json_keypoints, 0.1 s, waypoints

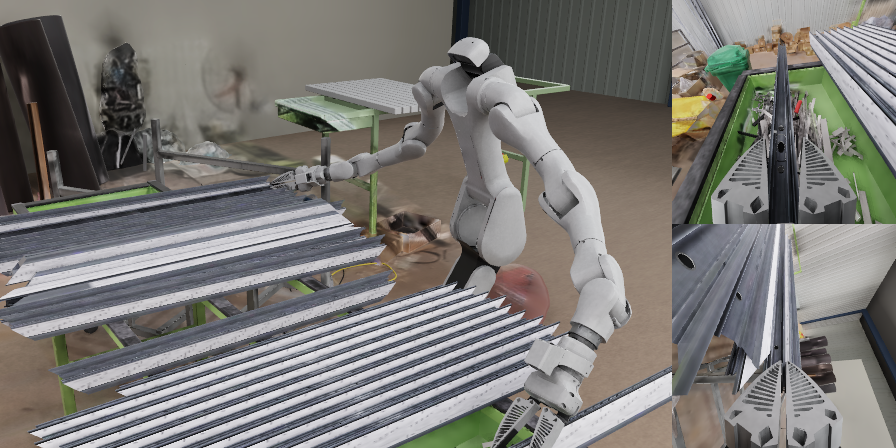R 337 -884 157, 73 -63 -28, 7 -33 94, 5. L 373 848 144, 69 22 -69, 21 -97 -10, 63. Camera 1019 1682 955, -33 -88 -34, -94 35 0
{"right": {"points": [249.6, -808.8, 190.6, 335.8, -880.1, 145.5, 337.6, -888.3, 168.7]}, "left": {"points": [290.9, 821.2, 227.1, 382.0, 807.3, 139.7, 364.5, 887.9, 148.0]}}

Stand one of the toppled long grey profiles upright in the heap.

{"right": {"points": [255.3, -811.9, 207.4, 336.8, -882.6, 154.1, 338.9, -891.0, 172.1]}, "left": {"points": [291.4, 822.0, 247.8, 382.2, 806.8, 160.2, 364.3, 888.3, 167.6]}}
